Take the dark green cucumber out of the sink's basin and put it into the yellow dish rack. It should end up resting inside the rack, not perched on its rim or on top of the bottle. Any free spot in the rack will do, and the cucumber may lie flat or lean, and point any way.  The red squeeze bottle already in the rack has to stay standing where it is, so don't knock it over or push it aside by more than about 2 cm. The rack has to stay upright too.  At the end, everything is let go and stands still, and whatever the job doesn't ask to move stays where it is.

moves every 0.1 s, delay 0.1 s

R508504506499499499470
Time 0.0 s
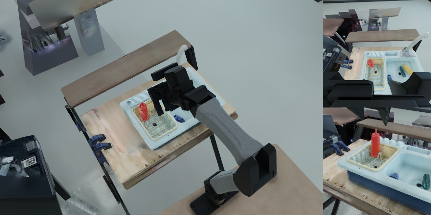C556 R500706394457567560582502557074

R515508512499499499470
R532518523496496496483
R544528531493493494505
R551540536490488491500
R550547535487484489500
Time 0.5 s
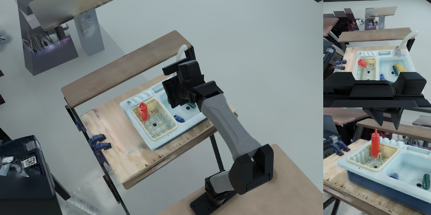C556 R510707401460568561584501554046

R545549531487481490500
R542550526487481491500
R532549519489484493500
R524547515490487495500
R512538508492489498500
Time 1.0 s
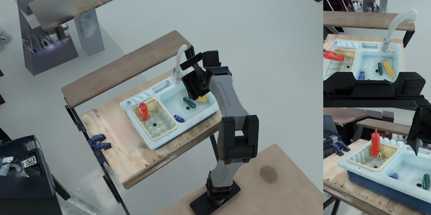C556 R532725419463580548577498563044

R505529506495492500500
R502518503497495501500
R500512501498496501500
R499511500498497501500
R500512500497498501500
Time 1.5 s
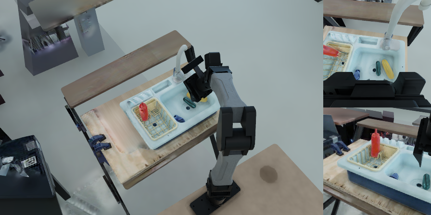C556 R534731421462582543573498569044

R500512499497499501500
R500512499497499501500
R500511499497499501500
R500508498
R500506498
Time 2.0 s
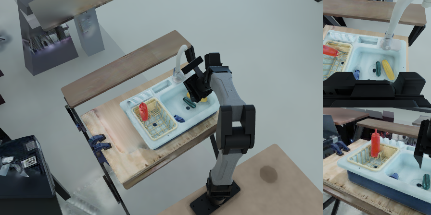C556 R534733422461582541572499569044

R500503498
R500502498
R500502498
R500502498
R500503498
R500502498
R500502498
R500502498
R500502498
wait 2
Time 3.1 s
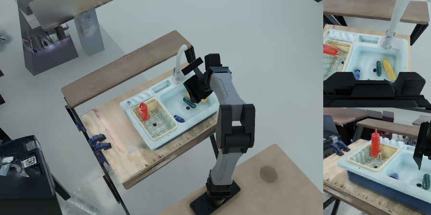C556 R534734421460583540572501570044

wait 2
R500510503
R499520506
R496534510501499500500
R493542513
R491536515
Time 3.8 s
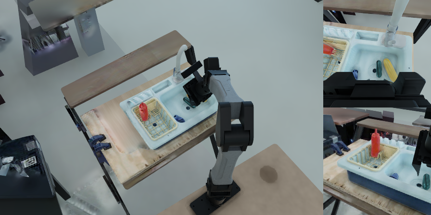C556 R534742421460584538572502570044

R491525517504499500500
R491511517506499500500
R491505515506500500500
R493502510504500500500
R495502506
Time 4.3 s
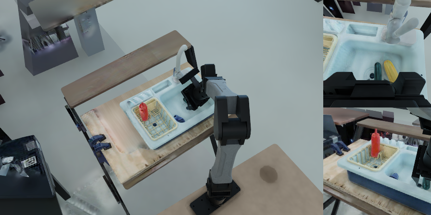C556 R533752425460583539571501570044

R496501504
R496500503
R496500502
R496500502
R496500502
R498500501
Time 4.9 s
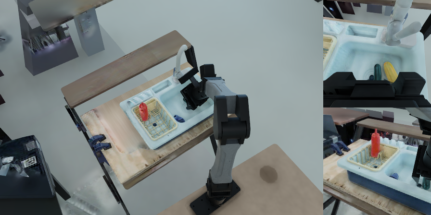C556 R532752426459582540571501571044

hold
R502500501
R502500501
hold
R501500500501500499460
R501500501501500499460
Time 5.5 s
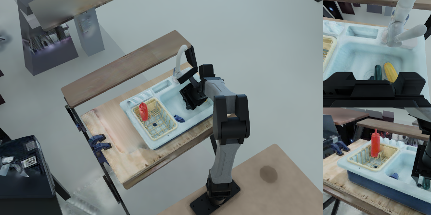C556 R531752426460582540571500570037

R501500500500500499470
R501500500500500500482
R500500500500500500482
R500500499500500500483
R500494499
R500488499
R498473497
R496459495
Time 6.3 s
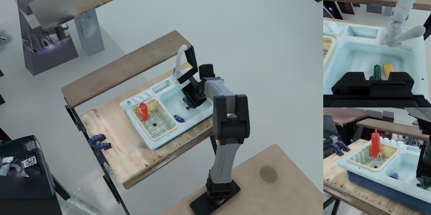C556 R532752426460582540571500570019

R491444490500501500490
R486433486500502500490
R485440482
R487452480499502500490
R494472481497503500490
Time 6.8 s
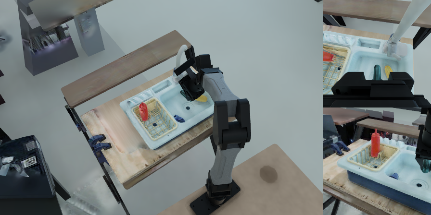C556 R527737425461582542571498570019

R499484483496503500490
R502487488497502500490
R501485491
R501484493
R500484494
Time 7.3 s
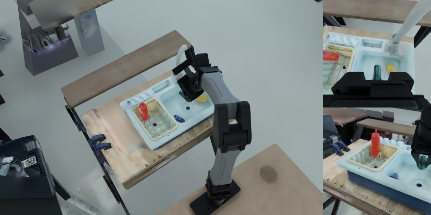C556 R526735422463584540573500569019

R500484496
R500486498
R500491499
hold
R500503499
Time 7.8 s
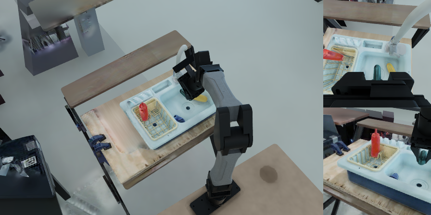C556 R526731421463583541573499568018

R500503500
R499503501
R499503501
R500503501
R499503501
R499503501
R499503501
R500503501
R492502493499501500490
R484501486
R468500470497504498490
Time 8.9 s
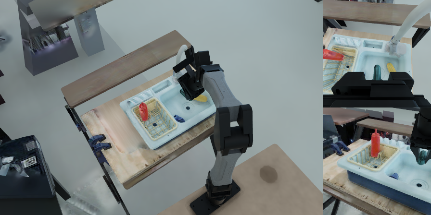C556 R526731420462583540573500568018

R457498456496507496490
R450496447496511495490
R450497444496514494490
R459514447496515494490
R467531451496515494490
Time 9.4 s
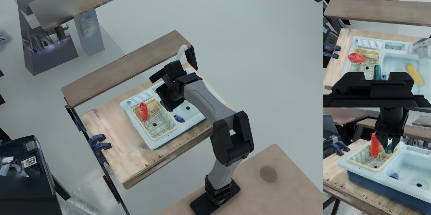C556 R503729403465586537574502568018

R485543468497514495490
R494542488501512498490
R499531506505509501490
R499525513507507501490
R497518513506504501490
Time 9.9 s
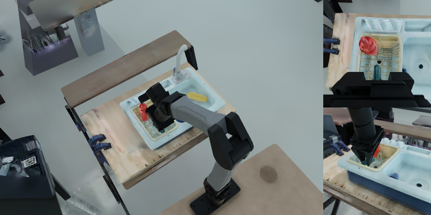C556 R497744389474591532580502560018

R498516511505503501490
R500513509504502500490
R501511506503502500490
R501509505
R502509504
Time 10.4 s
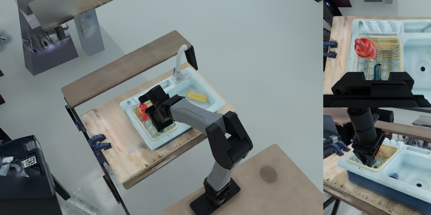C556 R496746391472589536581501559018

R503509503
R503510502
R503508502
R502505502
R500501502
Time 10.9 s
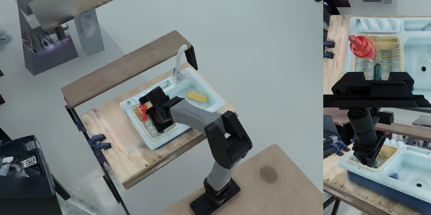C556 R496748392474589537581500558018

hold
hold
hold
hold
R501500499500499499521
R501500499500499499521
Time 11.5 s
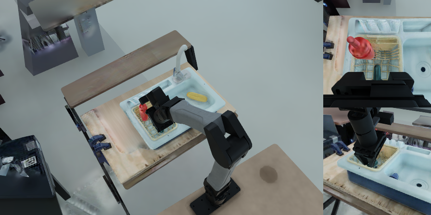C556 R496749392474589538582499558019

R501500499500499499520
hold
hold
hold
hold
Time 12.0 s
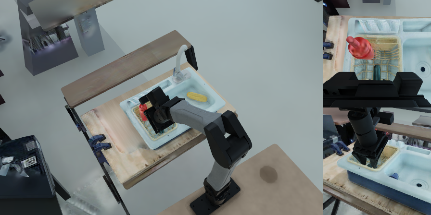C556 R496749392474589538582499557038

hold
R502492497
R504485494
R508466488
R512446483
R512429482
R511423481502500502500
R512440481
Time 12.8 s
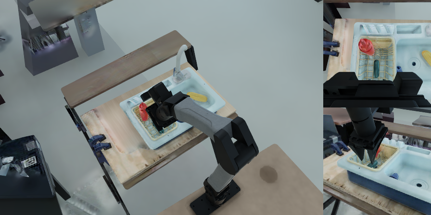C556 R499739389475589538582499557038

R513460479497500499500
R511480481496500497500
R508489484496500498500
R504489489
R501488493
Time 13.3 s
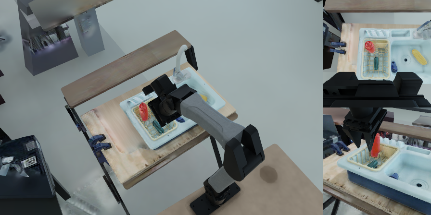C556 R502725386475589538582499557038

R500487495
R499487496
R499487497
R499490498
R499495499
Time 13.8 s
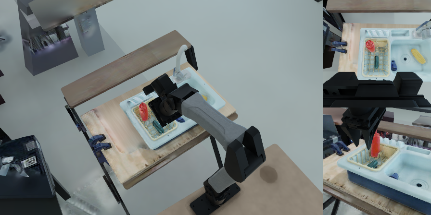C556 R502723385474589538582499558038

hold
R499502499
R499502499
hold
hold
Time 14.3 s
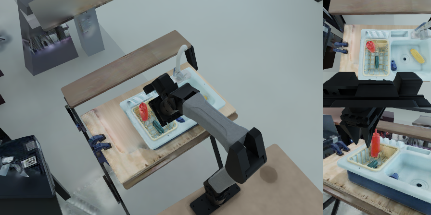C556 R502722384474589538582499557038

hold
hold
hold
hold
hold
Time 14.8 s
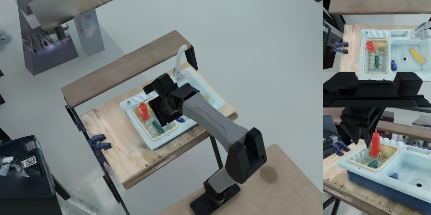C556 R502722384474589538582499557038

hold
hold
hold
hold
hold
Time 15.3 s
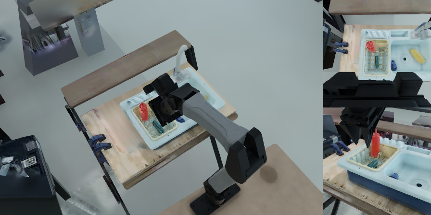C556 R502722384474589538582499557038

done
